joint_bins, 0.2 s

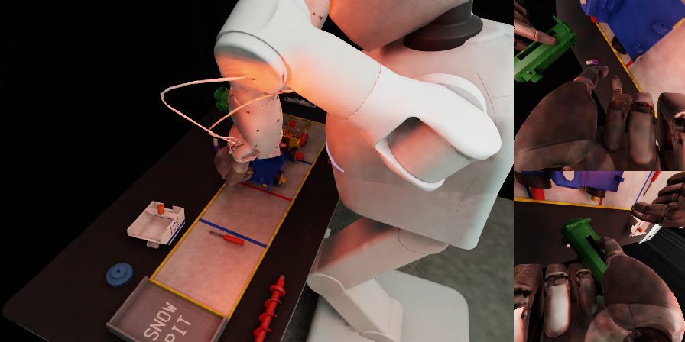R joints 134 -20 -70 110 -8 -34 -18, 465 -137 166, 4 39 -92, -79 58 21, 42, tips -57 -67 199, -54 -121 200, -28 -77 96, -8 -81 90, 9 -89 81. L joints 128 -7 -65 110 53 -35 1, 418 14 116, 6 -73 -68, 34 66 -67, 16, tips -50 80 193, -49 105 193, -29 79 95, -10 81 92, 9 87 82. Camera 94 682 765, 27 -68 -68, -93 -36 0

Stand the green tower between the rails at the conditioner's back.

128 128 128 128 128 128 128 0 128 128 128 128 128 128 128 128 128 128 128 128 128 128 128 105 140 121 123 149 119 125 48 128 128 128 128 128 128 128 128 128 128 128 128 128 128 128
